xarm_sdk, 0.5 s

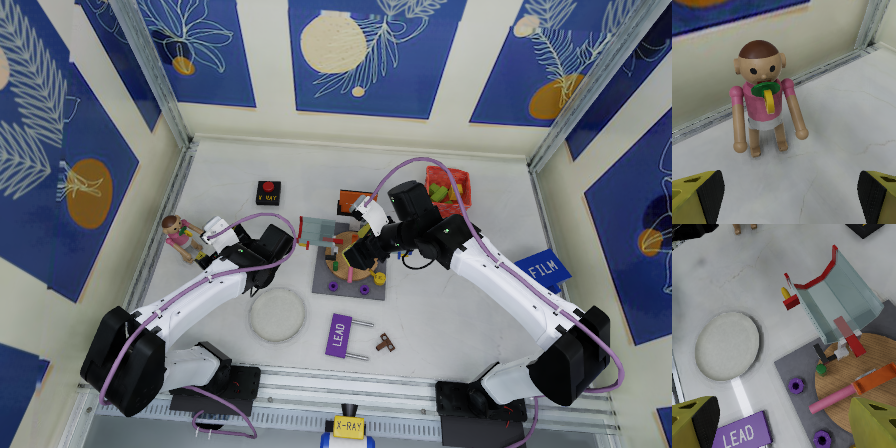R 270 11 228, 19 70 -69, 85 -46 -24, 66. L 274 334 176, 54 74 -39, 82 -58 3, 69. Camera -119 40 946, 52 2 -85, 7 -100 2
right.set_servo_cartesian([270.4, 11.1, 228.2, -160.9, -43.4, 48.2])
right.set_gripper_position(599)
left.set_servo_cartesian([274.2, 333.6, 176.1, 175.5, -67.0, 58.8])
left.set_gripper_position(630)

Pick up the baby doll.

right.set_servo_cartesian([260.1, 20.5, 263.6, -161.3, -58.0, 70.6])
right.set_gripper_position(605)
left.set_servo_cartesian([297.7, 391.5, 179.3, 178.6, -65.7, 65.1])
left.set_gripper_position(643)
